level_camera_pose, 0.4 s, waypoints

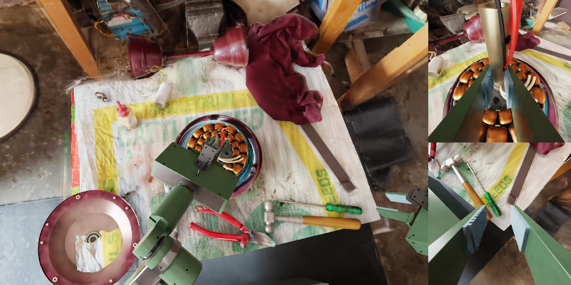R 387 614 92, -34 90 27, 62 0 78, 33. L 34 635 222, 40 55 73, 88 0 -48, 14. Camera 743, 4 94 34, 100 -4 0
R597653273466590527562500578033 L508659306540555573588500452014

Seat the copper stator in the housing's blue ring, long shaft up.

R597654273466590527562500578034 L509661306540555573588500452000
